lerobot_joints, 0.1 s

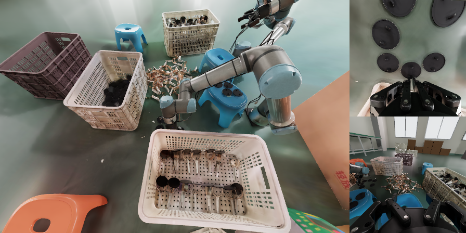R joints 130 -162 135 -111 -128 -155, 150 -224 423, 85 -11 -52, -9 -99 6, 87. L joints 82 -52 88 -116 -70 -118, 659 439 22, -11 35 -93, -95 -31 0, 9. Camera 679 757 837, -4 -52 -85, -100 7 0
{"right_j1.pos": 129.5, "right_j2.pos": -162.5, "right_j3.pos": 135.2, "right_j4.pos": -111.4, "right_j5.pos": -128.5, "right_j6.pos": -155.1, "right_grip.pos": 100, "left_j1.pos": 82.1, "left_j2.pos": -52.5, "left_j3.pos": 88.0, "left_j4.pos": -115.7, "left_j5.pos": -70.5, "left_j6.pos": -117.8, "left_grip.pos": 10}

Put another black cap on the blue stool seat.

{"right_j1.pos": 129.5, "right_j2.pos": -162.5, "right_j3.pos": 135.2, "right_j4.pos": -111.4, "right_j5.pos": -128.5, "right_j6.pos": -155.1, "right_grip.pos": 100, "left_j1.pos": 80.1, "left_j2.pos": -56.6, "left_j3.pos": 90.2, "left_j4.pos": -113.0, "left_j5.pos": -70.8, "left_j6.pos": -119.9, "left_grip.pos": 0}
